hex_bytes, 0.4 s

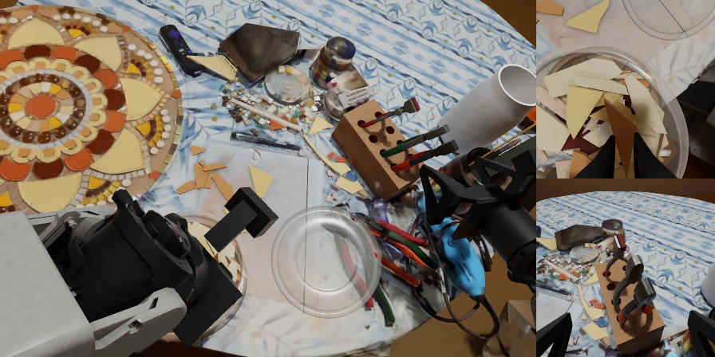R 356 447 248, -23 38 90, 97 4 23, 89. L 21 469 87, 27 95 14, 68 -8 -73, 14. Camera 629, 18 89 42, 98 -20 0

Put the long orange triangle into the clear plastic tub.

8008008008008008000247A58468757FA7FF81BFFF
